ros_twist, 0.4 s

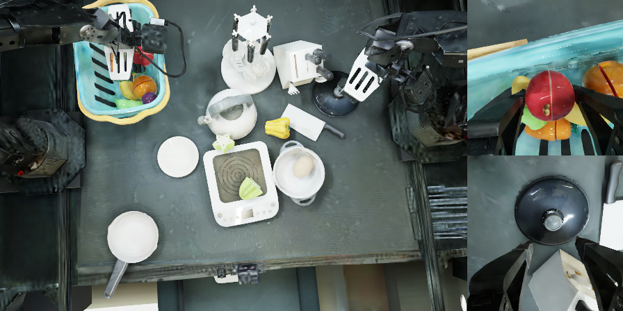R 91 -258 86, 0 0 -100, -76 65 0, 47. L 205 214 54, 16 -22 -96, -98 8 -18, 49. Camera -133 20 733, 12 -1 -99, -8 -100 0

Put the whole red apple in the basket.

right_twist: {linear: {x: 0.000, y: 0.000, z: 0.000}, angular: {x: 0.00, y: 0.00, z: 0.00}}
right_gripper: {position: 0.046}
left_twist: {linear: {x: 0.001, y: 0.000, z: 0.000}, angular: {x: 0.00, y: 0.00, z: 0.00}}
left_gripper: {position: 0.008}
